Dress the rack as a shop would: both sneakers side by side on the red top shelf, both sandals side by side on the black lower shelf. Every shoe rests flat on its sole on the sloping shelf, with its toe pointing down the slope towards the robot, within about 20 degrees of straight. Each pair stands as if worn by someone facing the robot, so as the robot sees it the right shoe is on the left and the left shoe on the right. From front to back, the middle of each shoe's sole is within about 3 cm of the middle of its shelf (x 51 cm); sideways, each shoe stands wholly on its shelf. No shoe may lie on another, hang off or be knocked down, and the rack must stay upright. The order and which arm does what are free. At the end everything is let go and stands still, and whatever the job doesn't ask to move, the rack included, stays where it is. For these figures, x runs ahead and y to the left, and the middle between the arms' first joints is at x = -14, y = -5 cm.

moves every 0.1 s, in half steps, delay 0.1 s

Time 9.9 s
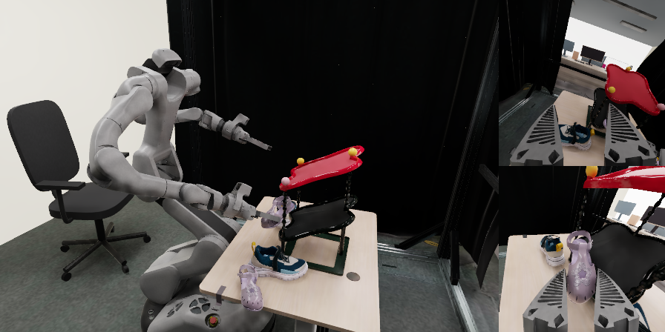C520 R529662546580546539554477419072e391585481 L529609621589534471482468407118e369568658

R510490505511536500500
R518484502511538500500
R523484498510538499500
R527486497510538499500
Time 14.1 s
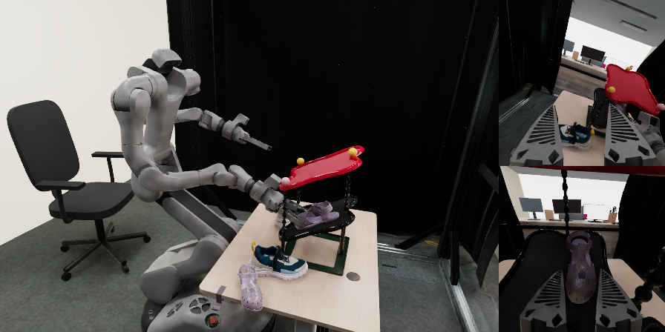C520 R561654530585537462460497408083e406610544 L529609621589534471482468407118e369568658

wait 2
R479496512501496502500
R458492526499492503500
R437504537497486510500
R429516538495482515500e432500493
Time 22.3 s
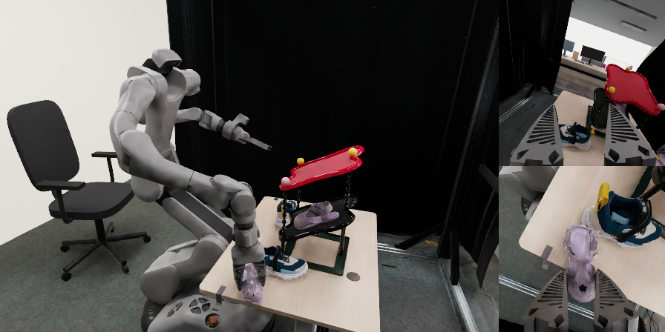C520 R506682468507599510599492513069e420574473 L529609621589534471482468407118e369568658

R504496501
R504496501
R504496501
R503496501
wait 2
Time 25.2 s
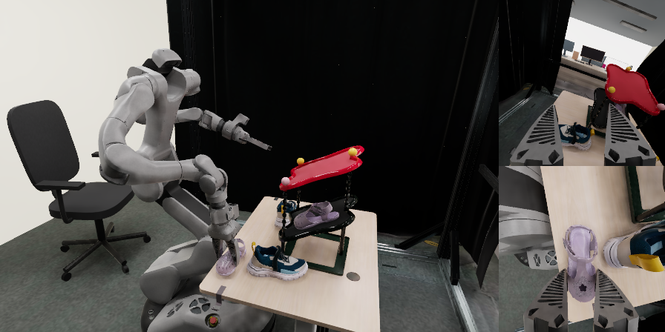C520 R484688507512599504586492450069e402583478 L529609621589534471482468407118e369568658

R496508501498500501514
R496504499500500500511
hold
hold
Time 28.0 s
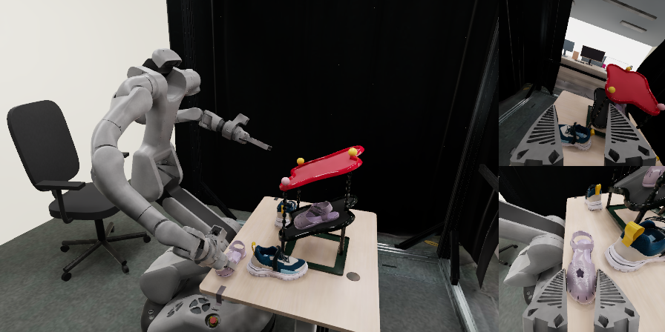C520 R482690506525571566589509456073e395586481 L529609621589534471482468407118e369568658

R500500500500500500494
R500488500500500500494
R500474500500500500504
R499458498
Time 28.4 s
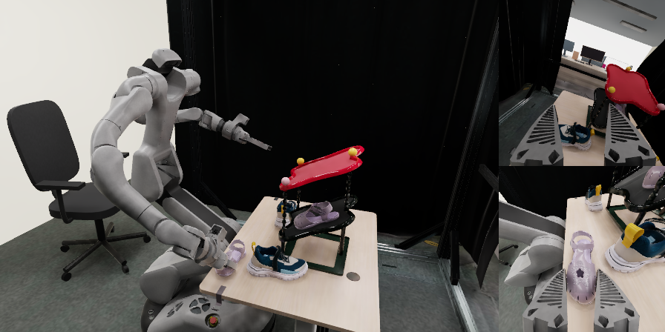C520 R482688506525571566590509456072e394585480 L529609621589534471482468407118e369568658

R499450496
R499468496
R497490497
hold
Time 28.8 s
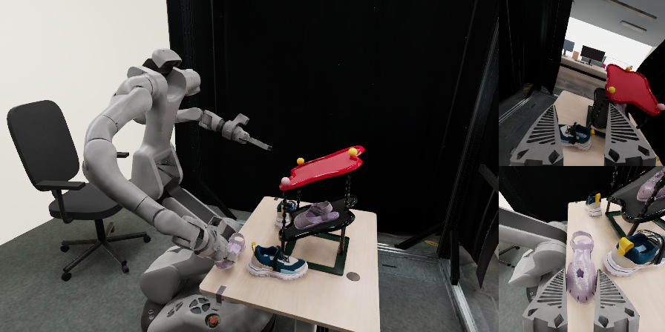C520 R482681506525571566590509457072e391580477 L529609621589534471482468407118e369568658

hold
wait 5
R513492525503510497500
R526484550507520491500
R523484564507522491500
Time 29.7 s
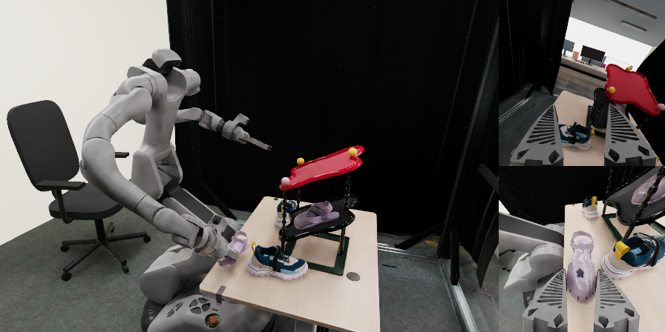C520 R486679509531569566587507452072e389579476 L529609621589534471482468407118e369568658

R523488564507522491500
R521488558507520491500e462500512
R524486555507520491500e464508517
R526486561508522493500
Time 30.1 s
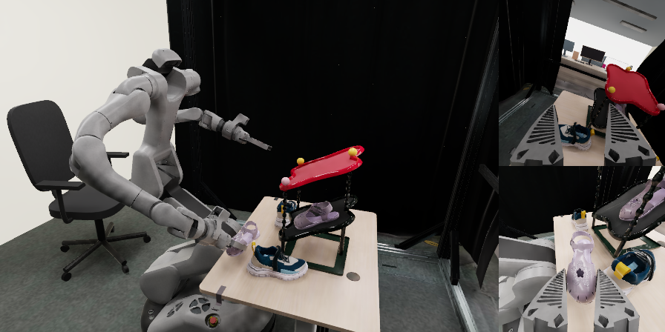C520 R493675519547563562579502438072e381577477 L529609621589534471482468407118e369568658

R527486558508522493500
R534482554506522492500
R542478551506524492500
R539478550506522492500e478530533
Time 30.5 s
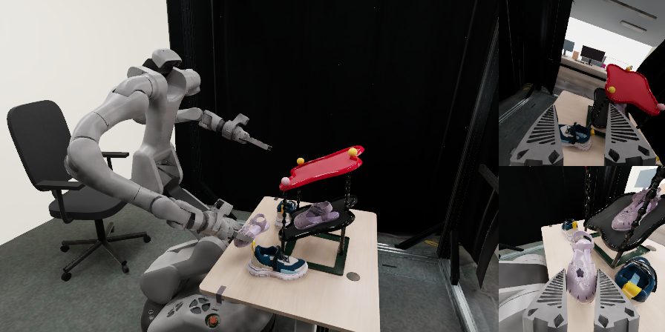C520 R501672529561557555567501426072e376579481 L529609621589534471482468407118e369568658

R543478548506522492500e480536539
R543480550506524494500
R545476548506522494500
R546478547506522494500
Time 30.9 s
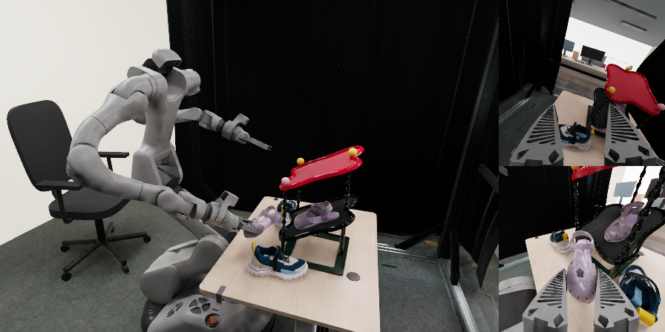C520 R511667537573551546553499415072e373585487 L529609621589534471482468407118e369568658

R552478545506526492500
R551476541504524492500
R555474540504524492500
R564472537504526492500
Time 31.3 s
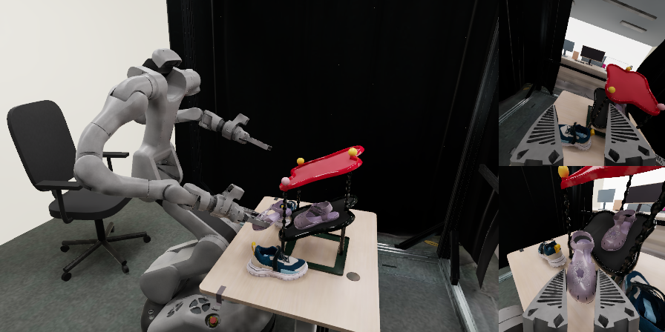C520 R520663544582547533537500407072e374593497 L529609621589534471482468407118e369568658

R556474533504522492500
R561472529504524492500
R567476527502528493500
R558478526502524495500
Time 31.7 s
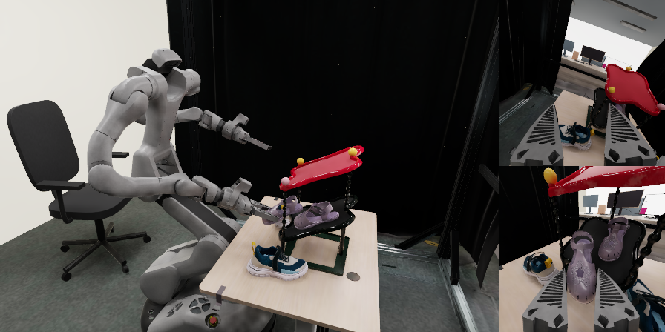C520 R531659549589543518520500402072e378602509 L529609621589534471482468407118e369568658

R561478521502524495500e539534586
R570480518502526493500e549532595
R561484523502522495500
R565482517502522493500
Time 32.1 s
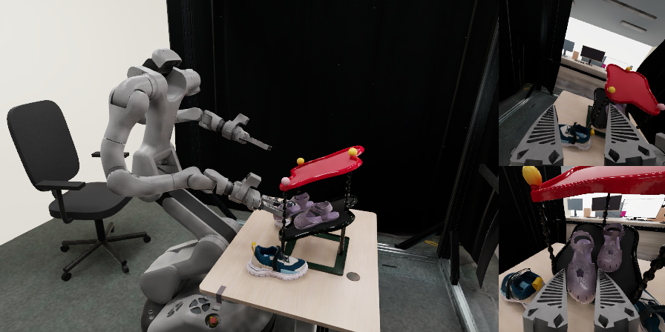C520 R543656552592540502502500400072e386608526 L529609621589534471482468407118e369568658

R574480510500526494500
R572478511500524494500
R567476510499520492500
R560480506500516494500
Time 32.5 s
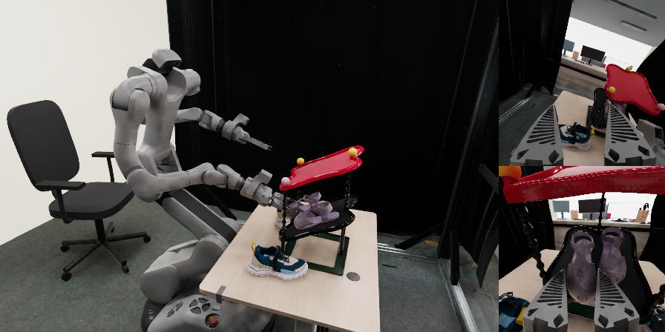C520 R555655553592537486485500401072e397610539 L529609621589534471482468407118e369568658

R551482507500514494500
R543482506500510494500
R534486507501508496500
R523486505
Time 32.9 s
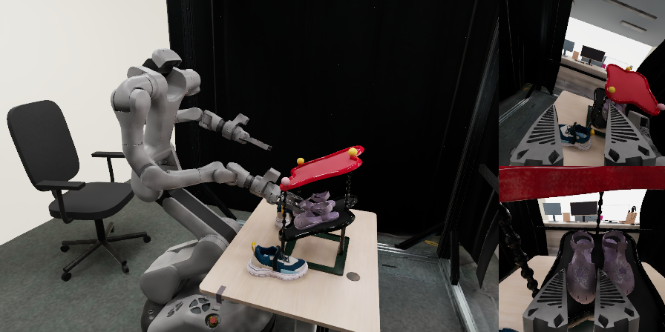C520 R564654553591535477475500403072e406609547 L529609621589534471482468407118e369568658

R518490504499502496500
R518494502497502497500
R518496502497504497500e516494522
R517494507e514492522
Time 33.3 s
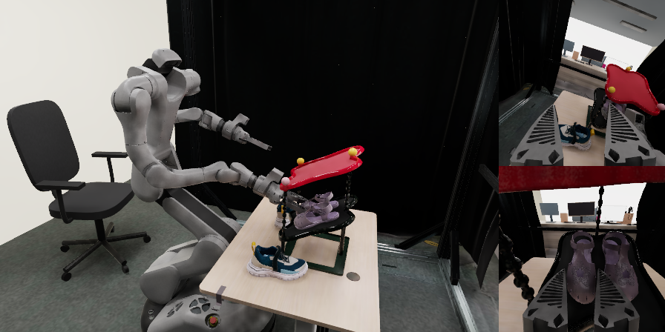C520 R567654553590535474473500404072e410608550 L529609621589534471482468407118e369568658

R516496503
R515498501501502497500
R516494498
R511492500
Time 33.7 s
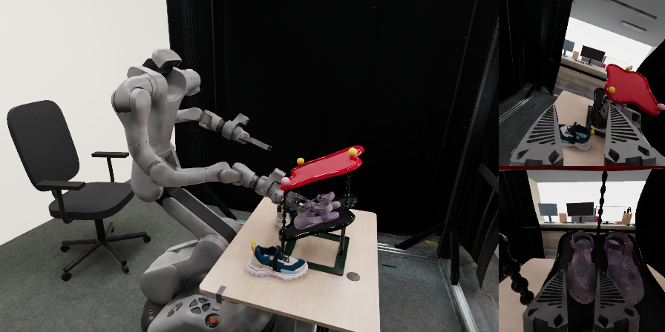C520 R569655553590534473471500404072e412607552 L529609621589534471482468407118e369568658

R508490497
R506492498
R506492498
R504492499
R504492499
R504494499
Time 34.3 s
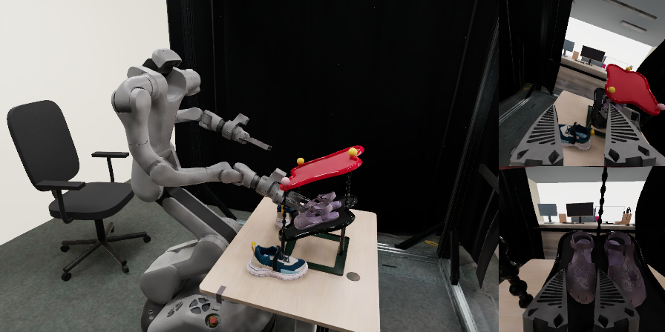C520 R570654553590534473471500404072e413607553 L529609621589534471482468407118e369568658

R503496501
hold
hold
hold
R500500500498502501514
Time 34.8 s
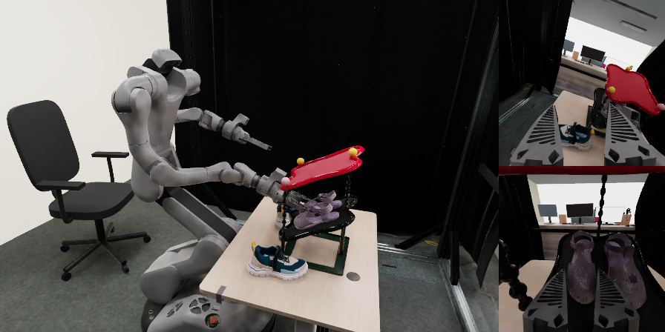C520 R570654553590533473471500404072e413607553 L529609621589534471482468407118e369568658

R500500500498502501514
R501500502500500500510
hold
hold
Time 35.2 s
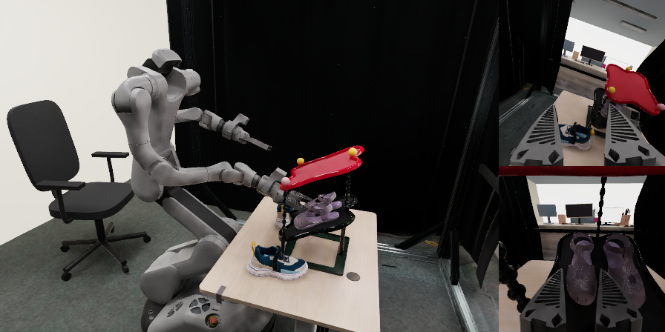C520 R570653553590533472470500405084e413607553 L529609621589534471482468407118e369568658

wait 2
R475494507501500502500
R450486509501498504500
R429496504504496511500
R422506496505496515500
R419510488506496517500
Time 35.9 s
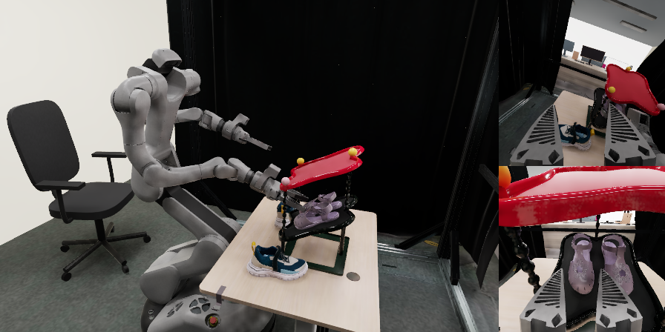C520 R561650554589537474472501404084e405608552 L529609621589534471482468407118e369568658

R421514479505494520505e436502493
R422516472505492520505e442500491
R420518473507492521500
R445516482505496515500
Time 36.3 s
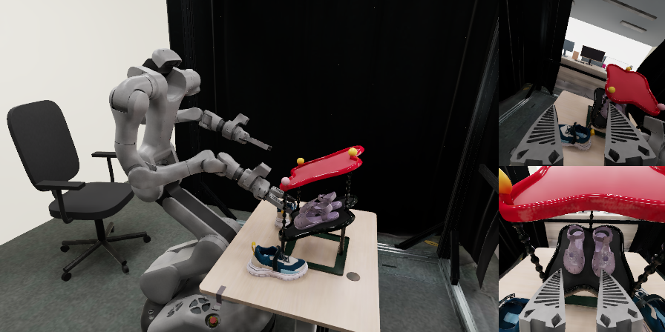C520 R547651551585548480476502403087e394609549 L529609621589534471482468407118e369568658

R453516474503496514510
R448520461505492520510
R438520450505490521506
R457512469503494514500
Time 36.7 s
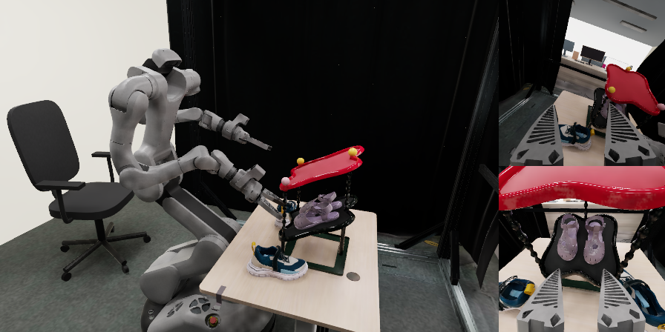C520 R537654544580558486480503402096e390609546 L529609621589534471482468407118e369568658

R464516464503494514510
R463520450504492518510
R458520434502492518506
R473512461501494510500
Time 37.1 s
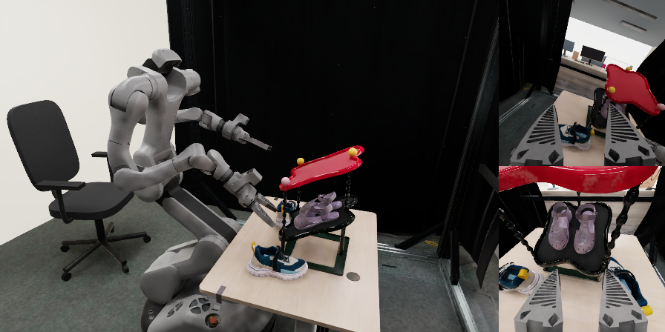C520 R529657536574567492485505401104e390610541 L529609621589534471482468407118e369568658

R480512456500496511507
R477516442500494513507
R476514426498494513500e524502436
R484510450497496510500e515500446
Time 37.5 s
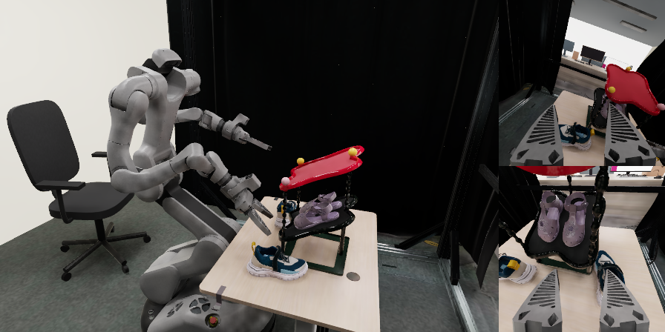C520 R524660526568573495488505401110e393610535 L529609621589534471482468407118e369568658

R486510443495498510500
R486512441497498510500
R487510441497498510500
R488510455498498507500e508492446
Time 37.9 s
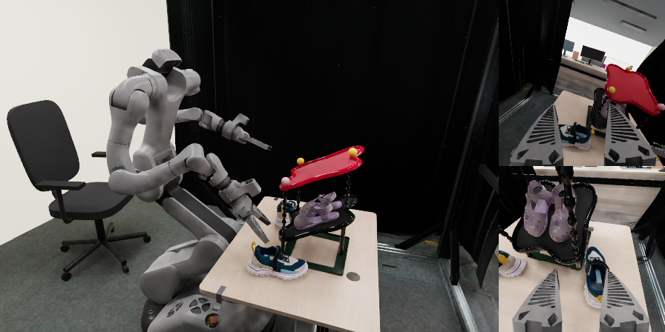C520 R521661516564577495490502401110e396610525 L529609621589534471482468407118e369568658

R492506467e503490448
R495504462497502503500
R495504468498502505500
R495504474e503490461
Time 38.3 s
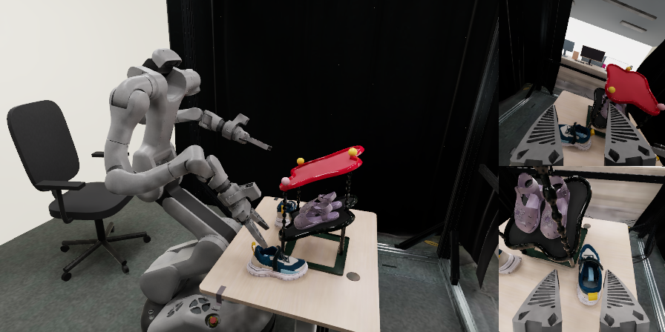C520 R520663510561579495491502400110e396608518 L529609621589534471482468407118e369568658

R495504479e496486453
R497504473499500503500
R498504482
R497504486
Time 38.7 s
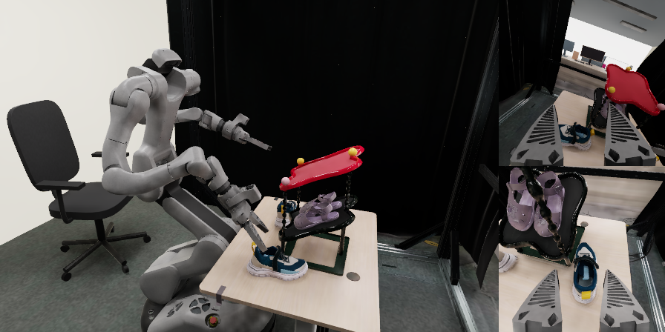C520 R519664507560580496491501400110e396606512 L529609621589534471482468407118e369568658

R497504484e494484460
R497502484499500503500e494482453
R498502484
R502498489
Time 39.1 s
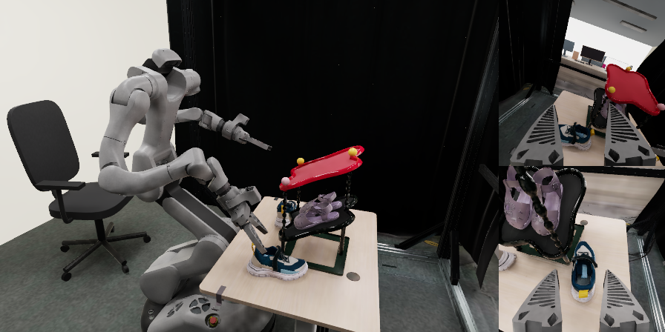C520 R519664505559581496491501400110e396604506 L529609621589534471482468407118e369568658

hold
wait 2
R510518499500502500500
R519536500500504500500
R527548497
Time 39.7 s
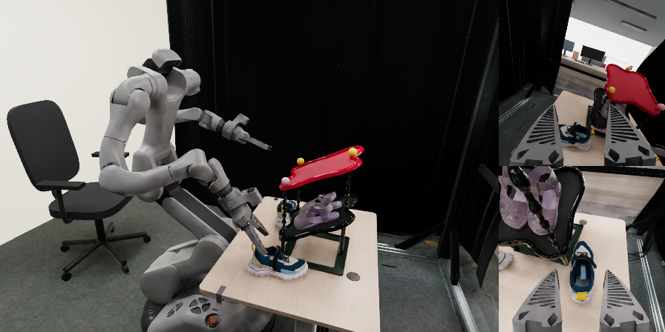C520 R520667505558581495490501400110e397604505 L529609621589534471482468407118e369568658

R532550495e513494483
R529542492e514492480
R526530484
R522524490
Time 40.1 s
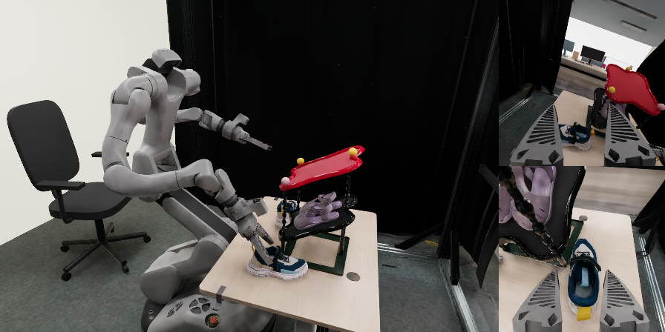C520 R525676505558581495490501401110e399604504 L529609621589534471482468407118e369568658

R517522494
R511512496499502498491
R506502498499502498491
R500500500500500500483
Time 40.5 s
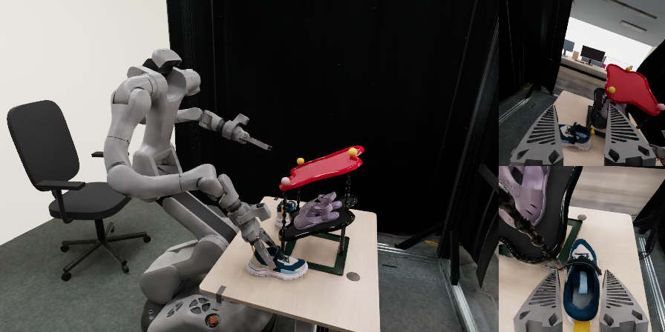C520 R528680504559581494489501401104e401604504 L529609621589534471482468407118e369568658

R498502501500500500483
R498502501500500500483
R498502501500500500483
R499502503500500500483
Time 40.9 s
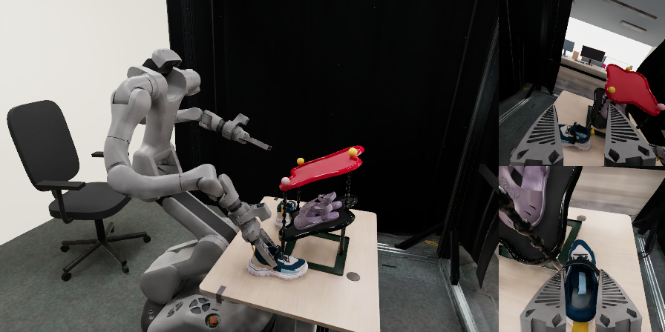C520 R528680503559580494488501401083e401604504 L529609621589534471482468407118e369568658

R499502503500500500491
R498502501501500502491
R498488501501500502491
R498476501
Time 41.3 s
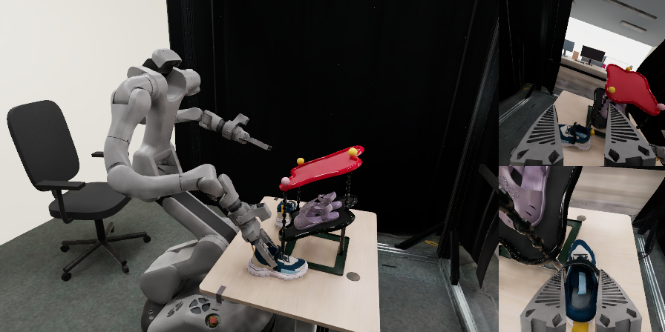C520 R528679504559581494488501401082e401604504 L529609621589534471482468407118e369568658

R500456500
R505442496
R504462499e505494485
R506484498e501494485
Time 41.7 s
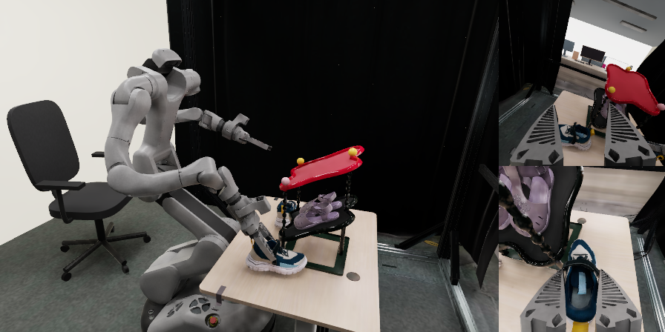C520 R527673504558581494488501401082e402604504 L529609621589534471482468407118e369568658

R506492494
R507492495
R506494498
R506494498
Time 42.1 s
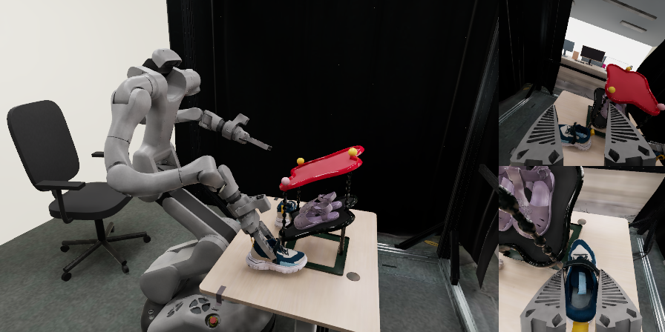C520 R527672504558581494489501401082e402603503 L529609621589534471482468407118e369568658

R504496499
hold
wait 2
R478500493499488503490
R456500484498478505490
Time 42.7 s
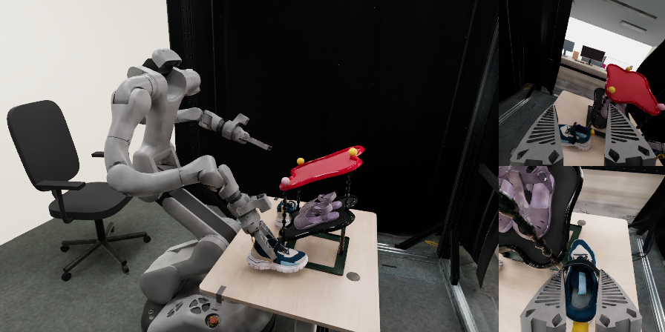C520 R527671504558581495490501401082e402602501 L529609621589534471482468407118e369568658

R432500471496472508490
R423498464495470510490e449428410
R439500466494476508490e459434427
R439500479496472508490
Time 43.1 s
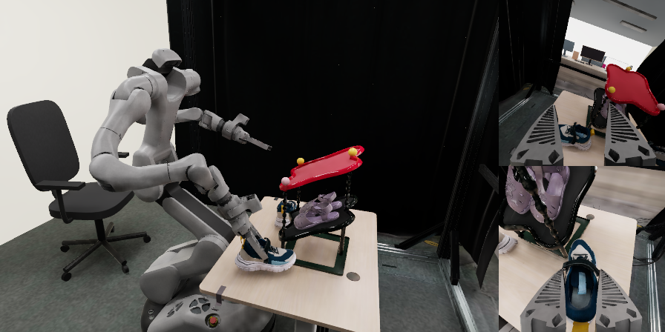C520 R516670501555584506509501400082e394592487 L529609621589534471482468407118e369568658

R429498491499464509490
R431500497498462507490
R441502502498462507490
R455504516499460504490
